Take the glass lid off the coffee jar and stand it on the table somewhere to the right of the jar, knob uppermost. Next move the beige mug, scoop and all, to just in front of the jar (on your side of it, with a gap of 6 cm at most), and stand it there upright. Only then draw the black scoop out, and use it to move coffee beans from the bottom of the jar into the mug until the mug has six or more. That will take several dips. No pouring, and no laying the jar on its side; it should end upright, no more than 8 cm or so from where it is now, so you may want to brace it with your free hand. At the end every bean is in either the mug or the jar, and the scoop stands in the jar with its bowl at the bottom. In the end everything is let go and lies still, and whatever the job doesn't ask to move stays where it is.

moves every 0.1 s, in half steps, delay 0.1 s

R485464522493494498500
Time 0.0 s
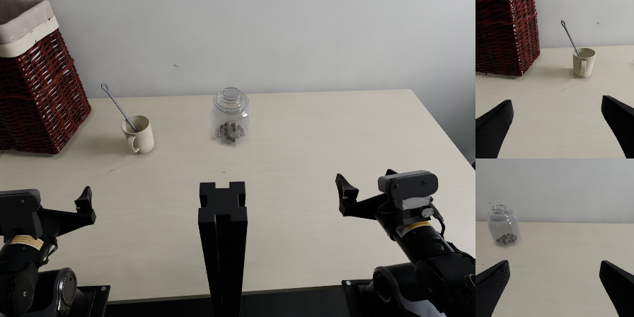C549 R566613339488523597599502512100 L416620333485530594599503515100

R472428544487488498500
R456404570486484497500
R448400585487482495500
R439418602485482495500
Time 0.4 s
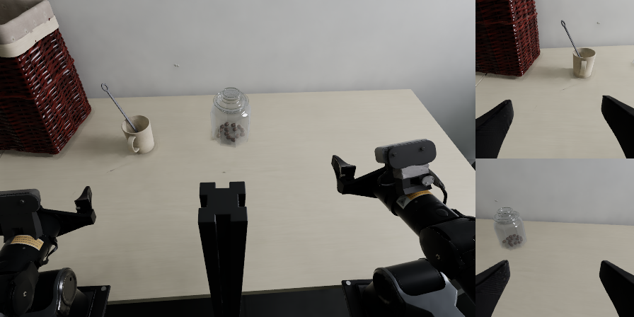C549 R562603346483531593598502518100 L416620333485530594599503515100

R433430610485482495500
R425452617485482495500
R419468619486484494500
R414488619486484494495
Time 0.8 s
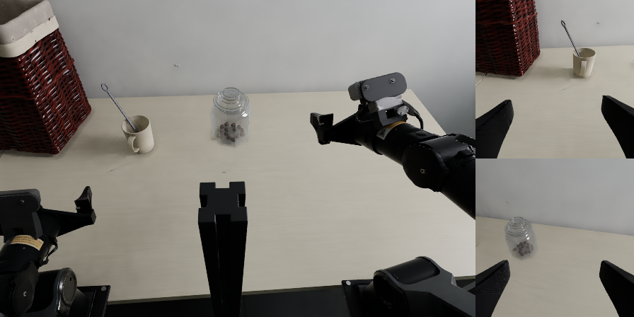C549 R550592365474540588596501528100 L416620333485530594599503515100

R411500616486486494495
R408518613486486494500
R406526607487486495500
R403542602489486494500
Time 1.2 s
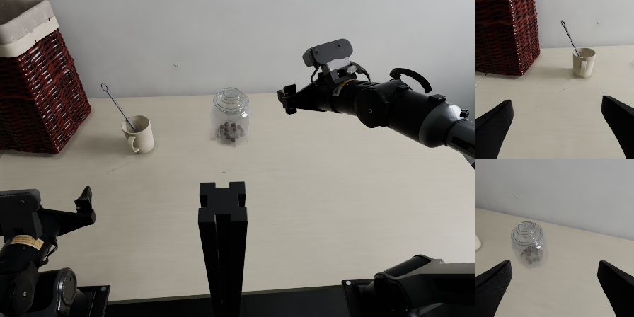C549 R535594384469549581593500536095 L416620333485530594599503515100

R402552597489486494500
R402564589489486494500
R403570583489486494500
R402578573489486494500
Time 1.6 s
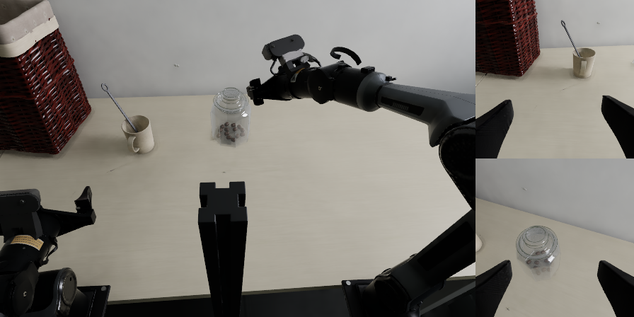C549 R519604401465556575590500543095 L416620333485530594599503515100

R402586568489486494500
R436558542493492495500
R468528518
R490502507
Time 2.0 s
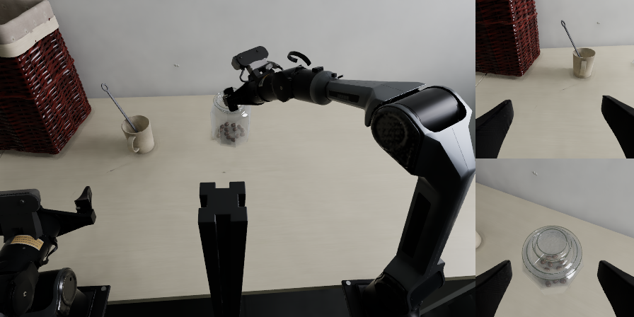C549 R506617410462562568587500549095 L416620333485530594599503515100

R497492506
R497494506
R498498504
hold
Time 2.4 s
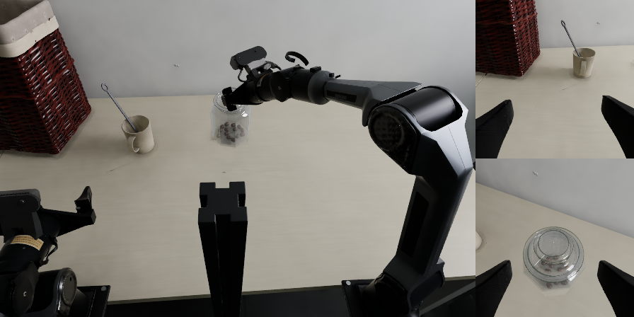C549 R505616410462562569587500549095 L416620333485530594599503515100

hold
hold
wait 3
R489514518500500500488
R477528537500500500488
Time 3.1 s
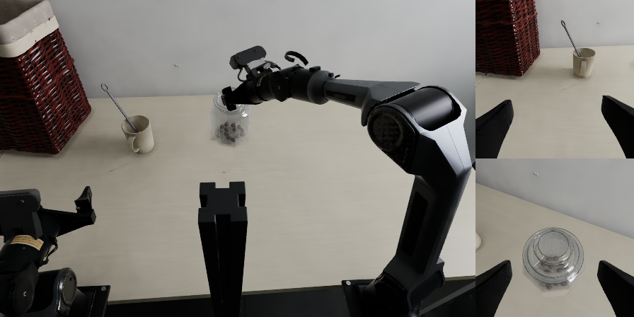C549 R505617411462562569587500549092 L416620333485530594599503515100

R471538548500500500485
R468542548500498500490
R473532538501498501495
R479522530
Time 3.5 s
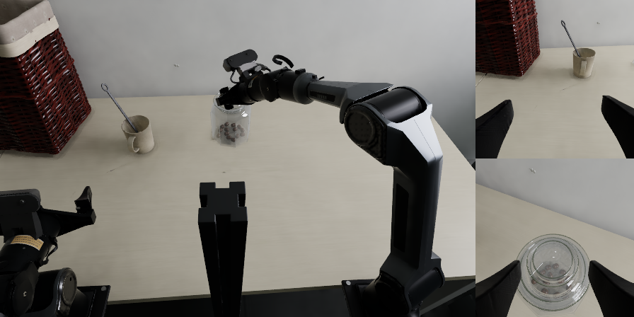C549 R501624418462562568587499549075 L416620333485530594599503515100

R486510518501500501494
R492500510501500501495
R496496504501500501472
R496496501501500501474
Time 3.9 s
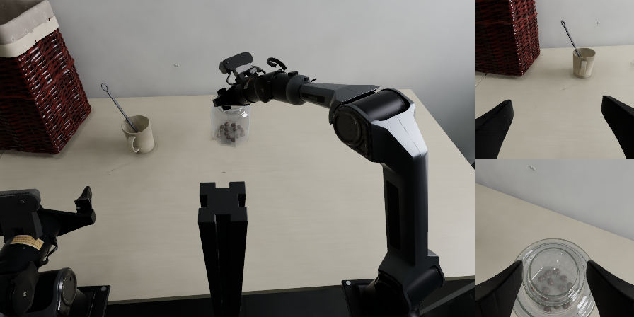C549 R499626421462562568587500549063 L416620333485530594599503515100

R497498500501500501487
R499498501501500501488
R497498500501500501488
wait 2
R499492501
R500486500
R500470500
R500456500
R500440500
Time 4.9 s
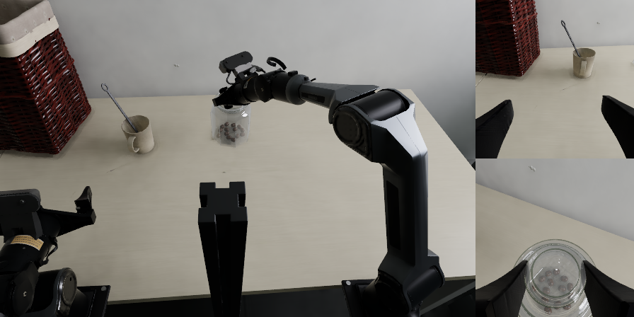C549 R499626421462563568587500549057 L416620333485530594599503515100

R500424500
R500430503506500503490
R500438503508500503490
R500450503508500503490
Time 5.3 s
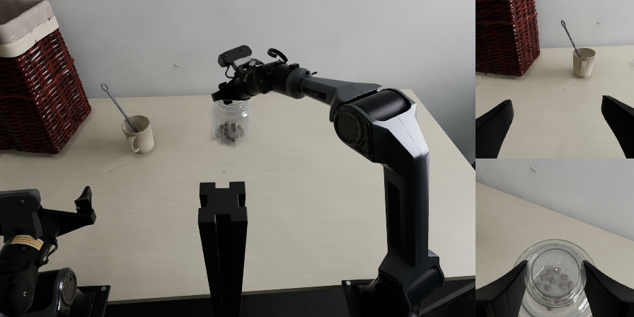C549 R499622421463565566587500549057 L416620333485530594599503515100

R501458501508500503490
R503458503508500503490
R501458504508500503490
R501464504507500505490
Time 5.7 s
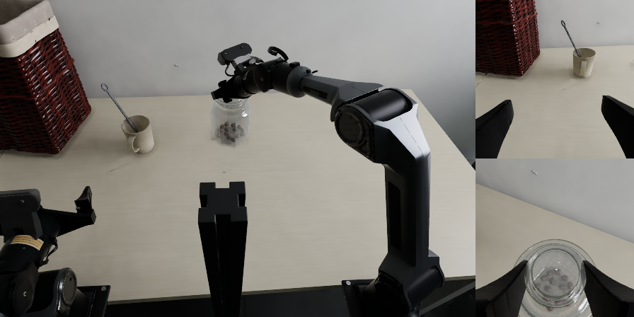C549 R499620421462564567587500549057 L416620333485530594599503515100

R503476503
R501488501
R500496500
hold
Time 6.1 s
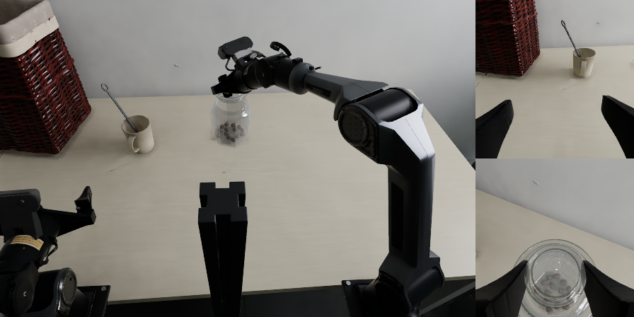C549 R498617421461562568587499550057 L416620333485530594599503515100

hold
R528490507500506500490
R556478514500512500490
R598484524500520500490
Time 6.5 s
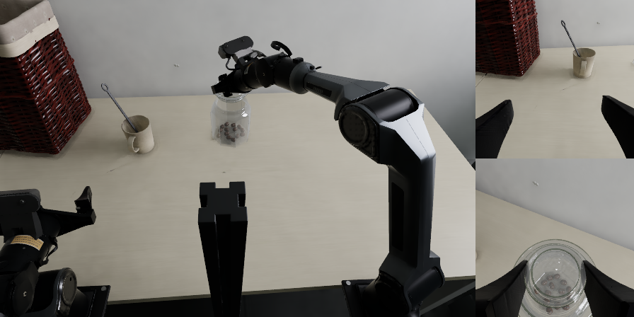C549 R500615422462562569587500549057 L416620333485530594599503515100

R626498529499526499490
R642526531497528497490 L503482521496504498500
R641542534497528497490 L509464543493508498500
R630560533499526499490 L512450567493510498500
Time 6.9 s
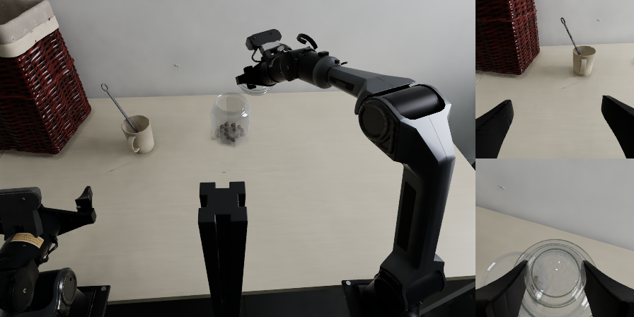C549 R519614426471562573593500536057 L416620334486533593599503514100

R619574530499524499490 L516444583494512497500
R598598524500520500490 L517458596494512497500
R584622521499516499490 L519470604493512495500
R570640517497514497490 L522490613493512495500
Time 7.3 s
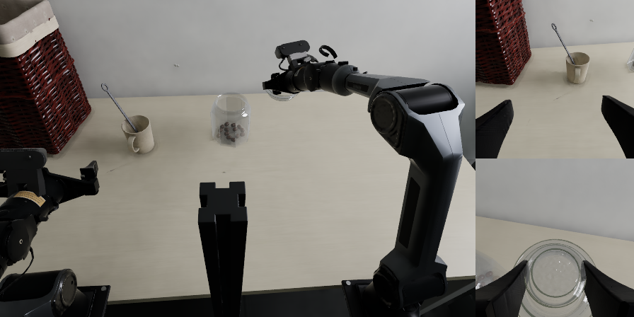C549 R538624431481561577597500524057 L418613347492539592600503507100

R564644514496512498490 L526502617493512495500
R545628511497508500490 L530522622493512495500
R529612506497506500490 L532534625493510495500
R513588502 L535556622493510495500
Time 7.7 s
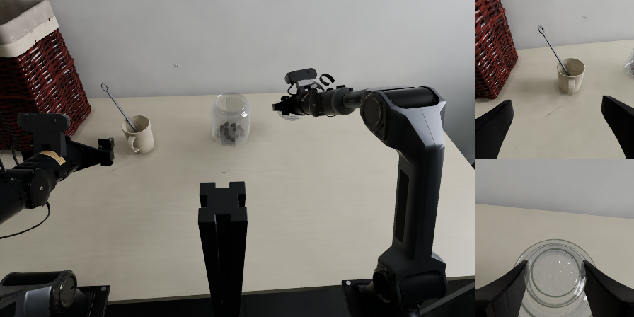C549 R547644433487561578599499517057 L421616366499546589600502500100

R504570499 L535572619494510497500
R504554496 L537586609494508497500
R503548494 L540596604494508497500
R503538494 L527564568499506499500
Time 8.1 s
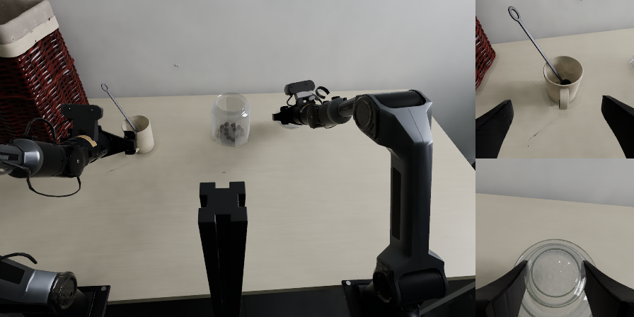C549 R548652434487561578599499517057 L427631384504553585600500495100

R503530492 L514528536
R503526492 L506502513
R503524492 L505494509
R503522492 L505496506
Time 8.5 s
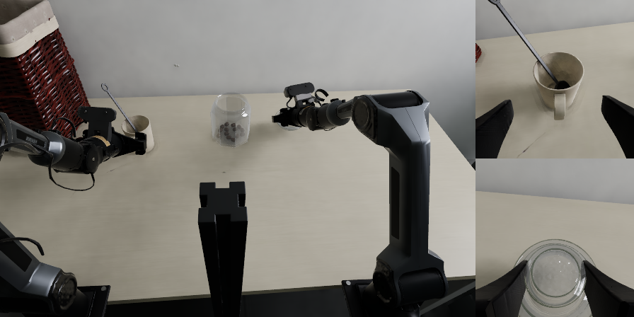C549 R548654434487561578599499517057 L429637390506553584600500493100

R503524492 L505496506
R503520494 L504498504
R502514496 L503500503
R503506497
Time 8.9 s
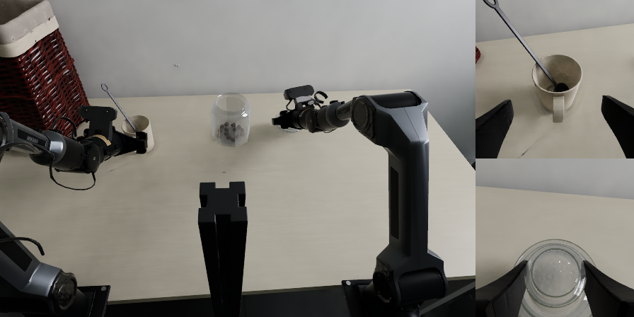C549 R548656433487562578599499517057 L429637391506553585600500493100

hold
hold
hold
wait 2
R501502499500500500524
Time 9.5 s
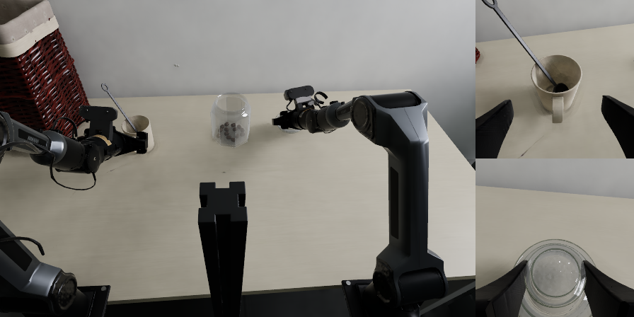C549 R548656433487562578599499517057 L430637391506552585600500493100

R500502500500500500524
R499502499500500500515
R499504496
R499506496
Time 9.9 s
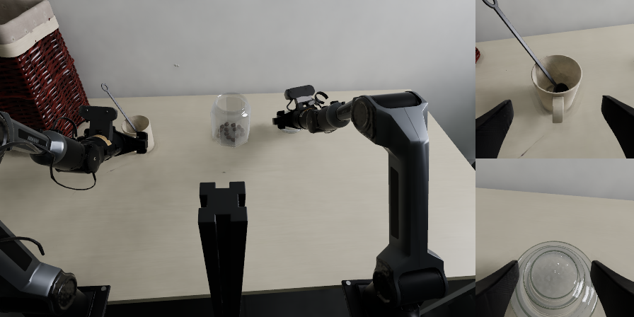C549 R549656433488561578599499516079 L430637391506552585600500493100

R497504497
hold
R502476479 L502510523
R505448458 L505522544
R507426445 L506530560
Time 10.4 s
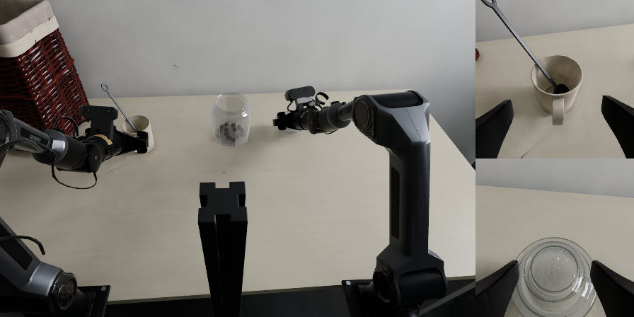C549 R549655431488562578599499516079 L430638393506553585600500493100

R507414445 L506532563
R503444462 L506532563
R502476479 L506530560
R499498490 L505524547
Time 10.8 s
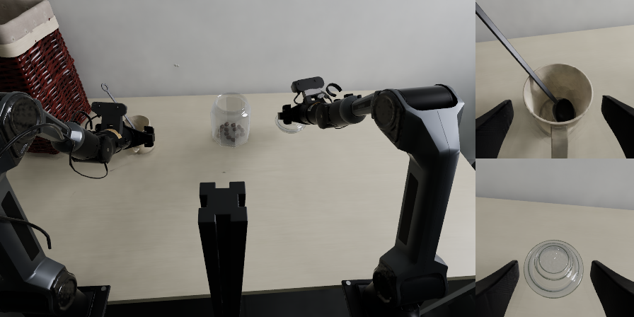C549 R550642424487560579599499516079 L431644403506553585600499493100

R499504493 L504518534
R497502494 L501510518500500500495
R499500496 L500504508501500501495
L500502503500500500465
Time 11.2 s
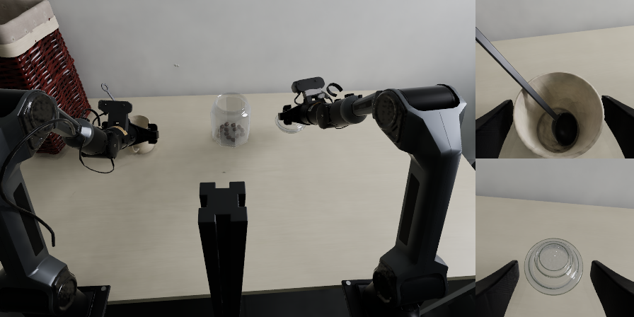C549 R550643424488561578599499516079 L431647409506553585600499493097

L499500501500502500467
L500498500500502500481
L500498500500502500486
L500500500500500500486
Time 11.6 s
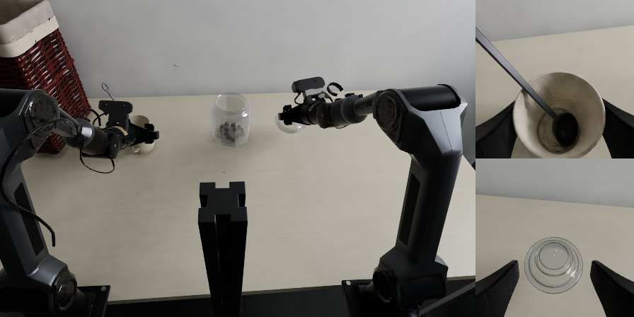C549 R550642423488561578599499516079 L431647409506553585600500493077

L499500501500500500486
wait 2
L500490500
L500482500
L500466500
L500452500
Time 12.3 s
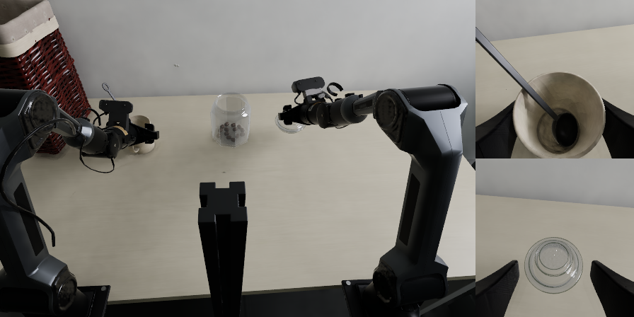C549 R550642423488561578599499516079 L432647409507553584600500492077

L501456501
L500470503
L500482503
L500486503
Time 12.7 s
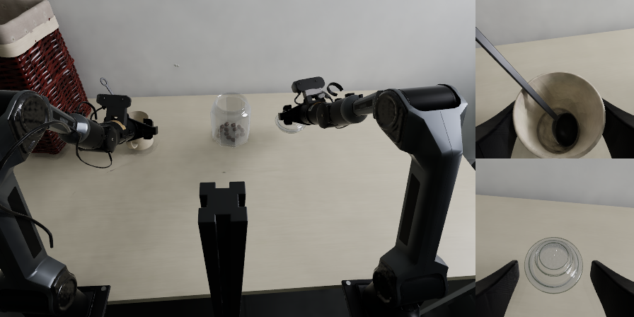C549 R550642423488561578599499516079 L432643409507554584600500492077

L500486503
L500484503
L500486503
L501492501
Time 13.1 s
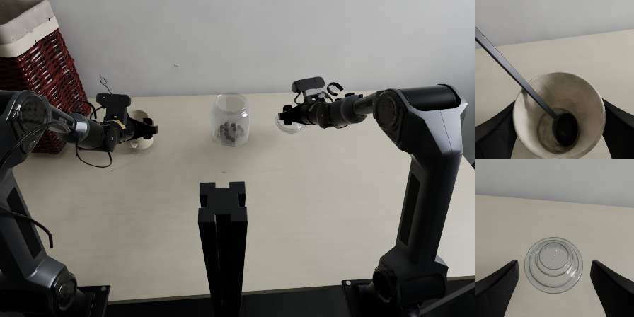C549 R550642423488561578599499516079 L432642409507553584600500492077

hold
hold
hold
L526498493
L553496484500498500490
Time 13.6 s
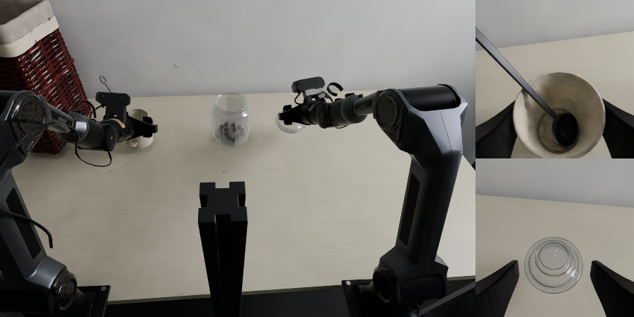C549 R550642423488561578599499516079 L432641409507553585600499492077

L582496474
L596502466
L605504464499496501490
L608502464499494501490
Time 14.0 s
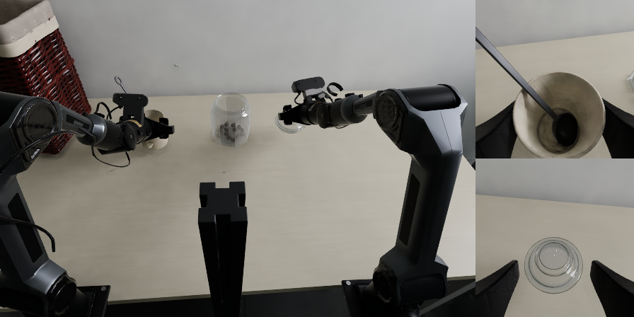C549 R550642423488561578599499516079 L446640406507553585600499492077

L608502464499492501490
L606502465501492501490
R481506509510484493500 L603506468501494501490
R462510521522470488500 L601514468500494503490
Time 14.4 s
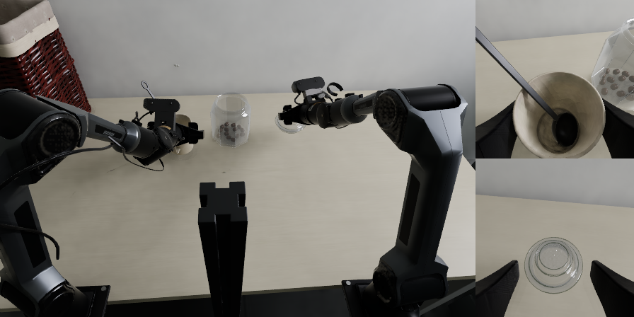C549 R550642423487561578599499517079 L465639400506552585600498495077

R437518517529454490500 L599516469498494504490
R418528507527446494500 L596518469498494504490
R403534486520440501500 L586524470498496504490
R397540470511438506500 L576528474498496504490
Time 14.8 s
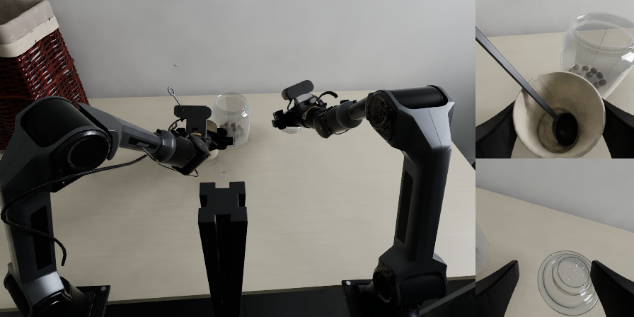C549 R541644426471551581591489539079 L483639395504552585600497497077

R396546448502438509500 L556534479497496506490
R400550434497436511500 L542538484497496506490
R406550421491438514500 L523540490
R412552409485438513500 L512538492
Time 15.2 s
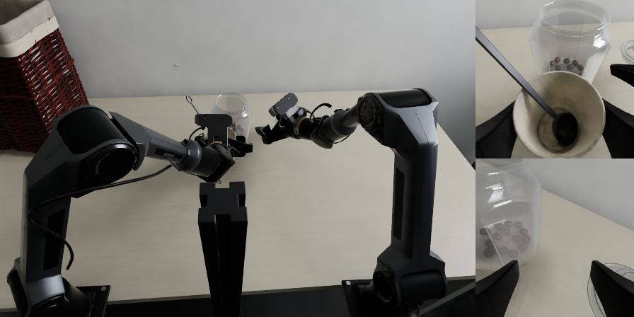C549 R525651418443548567573491568079 L493643392503552585600497499077

R441536435488458511500 L503528494
R468522464493478507500 L502518496
R486508488496492504500 L501510499
R492506497 L501508499
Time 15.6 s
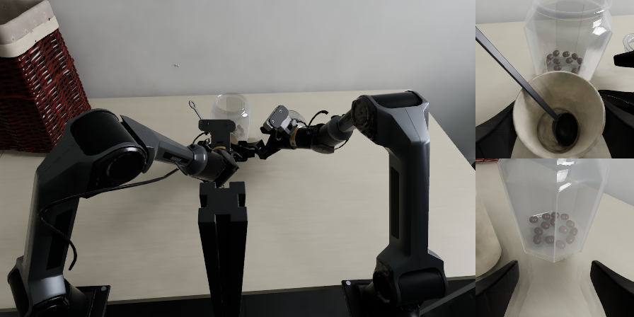C549 R517655408429548551558498582079 L494647392502553585600498499077

R493506498 L500508497
R494504500 L500510497
R496504498 L500508497
R496504498 L501506499
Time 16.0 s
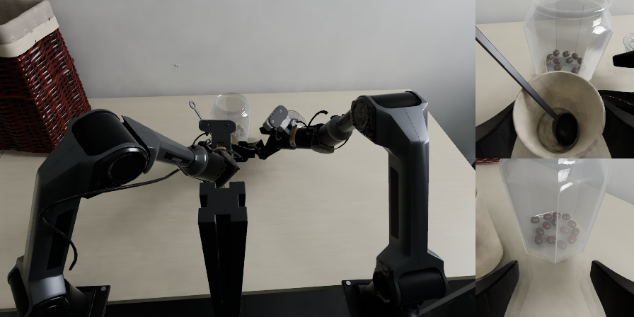C549 R517656408428548550557499582079 L494647392501553585600499499077

L499506499
L499504499
L499504499
L499504499
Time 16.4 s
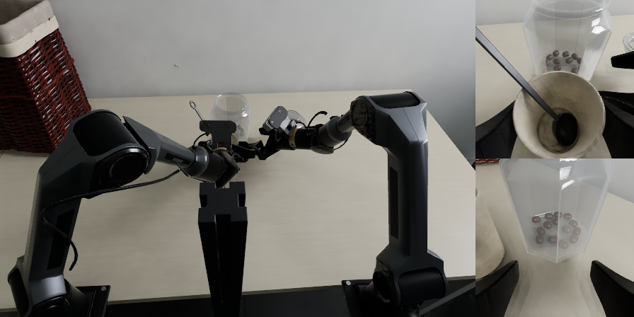C549 R516656408428547550557500582079 L494647392501552585600499499077

L499504499
L499504499
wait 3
L499504499500500500524
L500502500500500500524
L500502500500500500516
hold
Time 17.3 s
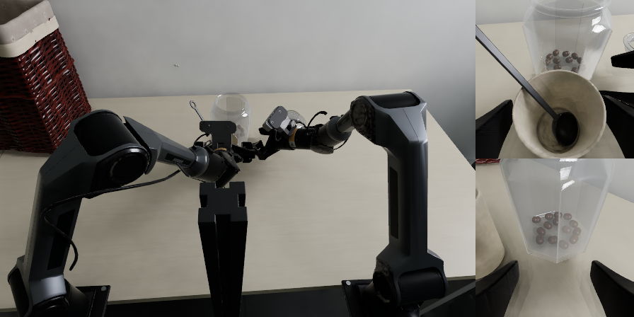C549 R516656408427547550557500582079 L494647392501553585600499499099

hold
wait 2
L498474477
L498450456
L494432449502502496500
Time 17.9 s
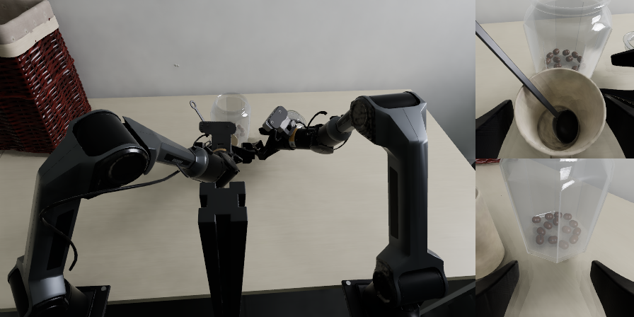C549 R516656408427547550557500582079 L494646390501553585600499499099

L489426456505504490500
L476434476508510482489
L466442493510514472489
L467454508513518464484
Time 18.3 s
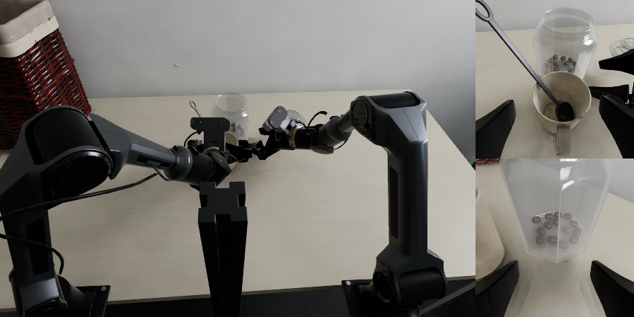C549 R516656408427547550557500582079 L492636383507550586600494495092

L465460518513520461489
L467464520513520461486
L468464521513522461491
L468464521513522461486
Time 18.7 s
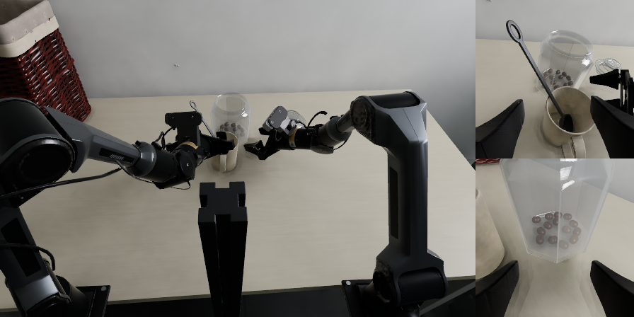C549 R516656408427547550557500582079 L485631386526541588595475484072

L466462522515522460489
L461454525518524457483
L456448526521526454488
L453448526521526451482
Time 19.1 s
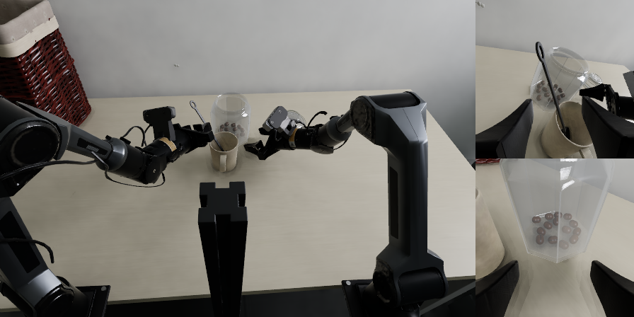C549 R516656408427547550557500582079 L478626390543528586585457471052

L455454525519528450487
L472468514513520467494
L488478505508512482500
L501484504506504492500
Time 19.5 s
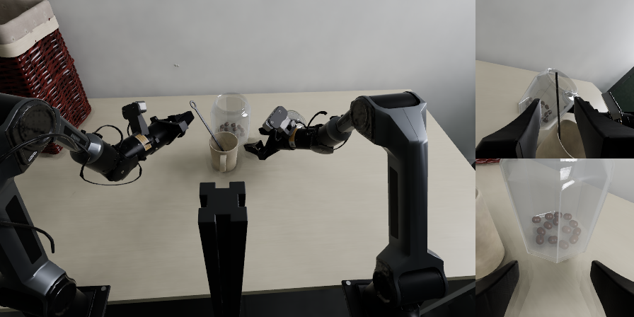C549 R516656408427547550557500582079 L471621393558510581569442458037

L500486506504500496500
L498488507
L497488508
L498490507
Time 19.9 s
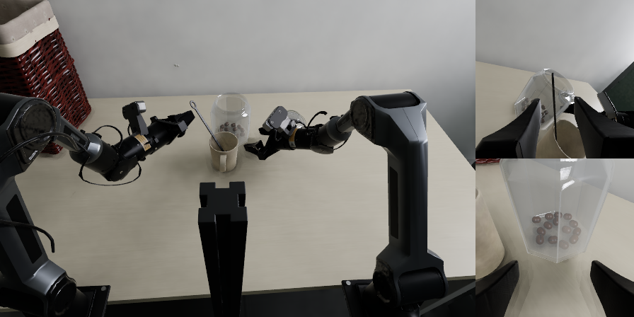C549 R516656408427547550557500582079 L472621393559508580568441456037

L498492504
L499496501
hold
hold
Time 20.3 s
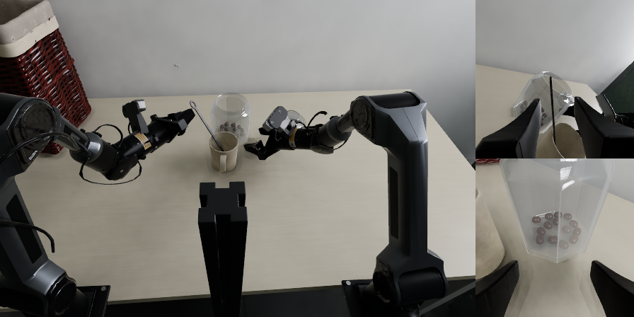C549 R516656408427547550557500582079 L472620393559507580567441455037

R488504511 L503498524
R476506519 L511496547501496499500
R469510523 L520500558500496500494
R471514524 L527508556497498503494
R481512520 L529512541
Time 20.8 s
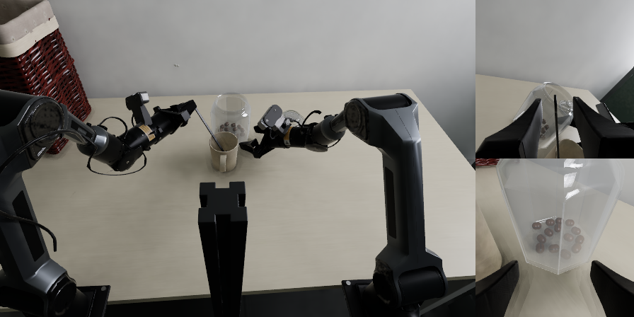C549 R512656411426546549555500583079 L473618401558504581568442455033

R489508515 L526512528
R494506511 L515512513496500501491
R495504510 L508512506496500501491
R495504507 L507510502496500501474
